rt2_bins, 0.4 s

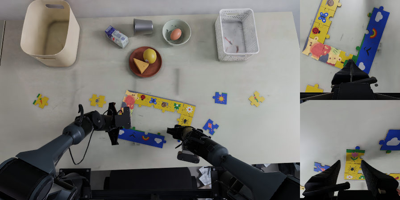R 190 -143 27, 18 -4 -98, 22 98 0, 58. L 228 119 15, 5 -35 -94, -100 -10 -1, 0. Camera 156 7 834, 21 -1 -98, -1 -100 0

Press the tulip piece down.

0 128 128 119 128 128 128 214 128 128 128 128 128 128 255
